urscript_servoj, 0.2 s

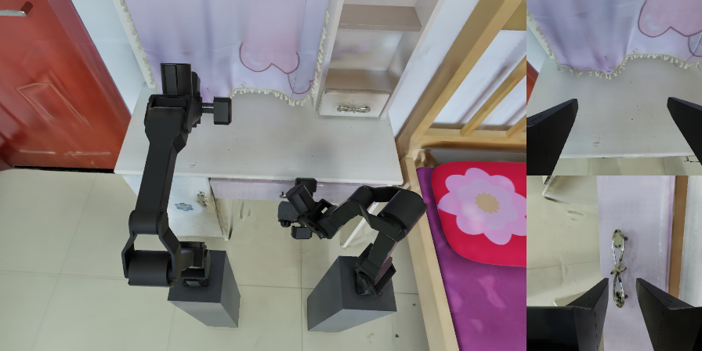R joints 47 98 19 27 21 -53, 251 -50 -39, 66 18 -73, 75 -2 66, 26. L joints 1 70 74 -43 0 1, 354 234 280, 77 1 -64, 0 -100 -1, 86. Camera -193 48 876, 51 2 -86, 4 -100 1
servoj([0.8290, 1.7111, 0.3275, 0.4797, 0.3669, -0.9205]) # right
rq_move(178) # right
servoj([0.0096, 1.2178, 1.2856, -0.7579, -0.0015, 0.0152]) # left
rq_move(1) # left

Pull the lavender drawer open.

servoj([0.8322, 1.7265, 0.3244, 0.5132, 0.3727, -0.9484]) # right
rq_move(179) # right
rq_move(0) # left
